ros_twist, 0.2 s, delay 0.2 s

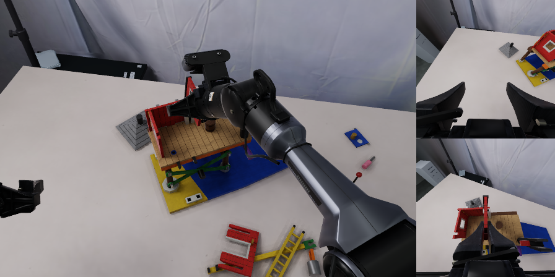R 437 39 254, 57 45 -69, 51 -85 -12, 6. L 211 346 215, 70 12 -70, 16 -99 -1, 87. Camera -16 -55 734, 60 10 -79, 16 -99 0

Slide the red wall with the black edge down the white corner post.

right_twist: {linear: {x: -0.010, y: 0.012, z: -0.010}, angular: {x: -0.19, y: -0.13, z: -0.02}}
right_gripper: {position: 0.000}
left_twist: {linear: {x: 0.000, y: 0.000, z: 0.000}, angular: {x: 0.00, y: 0.00, z: 0.00}}
left_gripper: {position: 0.087}
